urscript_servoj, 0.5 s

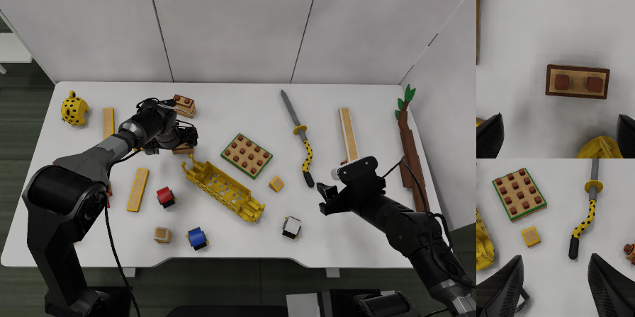R joints 12 56 -34 17 31 -23, 256 -216 216, 63 31 -71, 43 -90 -1, 51. L joints -22 115 -82 9 50 -39, 408 172 82, 19 3 -98, 23 -97 2, 87. Camera 4 -2 856, 43 -1 -90, 2 -100 2
servoj([0.2100, 0.9820, -0.5950, 0.2885, 0.5469, -0.4100]) # right
rq_move(123) # right
servoj([-0.3785, 2.0126, -1.4367, 0.1513, 0.8811, -0.6862]) # left
rq_move(31) # left

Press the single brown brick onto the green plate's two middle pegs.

servoj([-0.4042, 2.0494, -1.4969, 0.2105, 0.8723, -0.6729]) # left
rq_move(28) # left
